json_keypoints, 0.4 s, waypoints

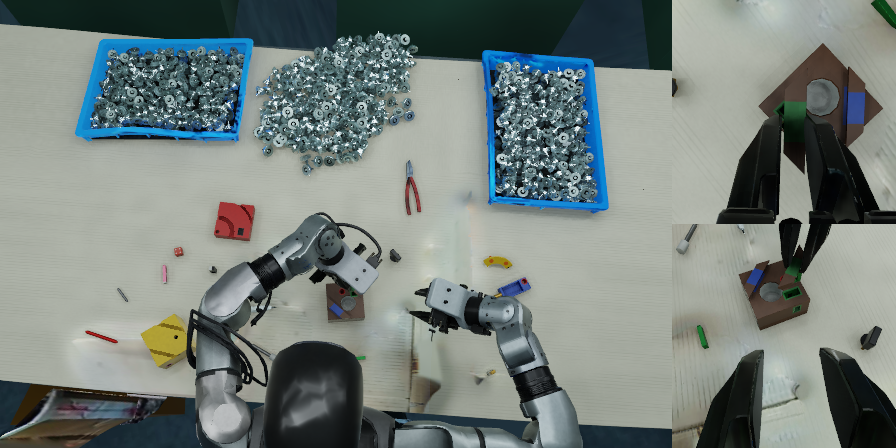R 235 -149 147, 18 75 -64, 97 -25 -2, 30. L 277 -27 83, -28 -36 -89, -80 60 1, 12. Camera 42 -8 1158, 31 1 -95, 7 -100 1
{"right": {"points": [213.8, -238.6, 223.5, 211.1, -142.5, 147.4, 259.8, -155.1, 146.5]}, "left": {"points": [310.5, 16.1, 190.2, 264.1, -17.0, 83.4, 289.8, -36.4, 83.2]}}

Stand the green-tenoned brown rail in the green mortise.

{"right": {"points": [215.7, -240.8, 226.3, 214.6, -144.7, 150.0, 263.7, -158.2, 149.2]}, "left": {"points": [312.3, 13.7, 188.9, 271.7, -22.8, 81.5, 287.7, -34.8, 81.5]}}
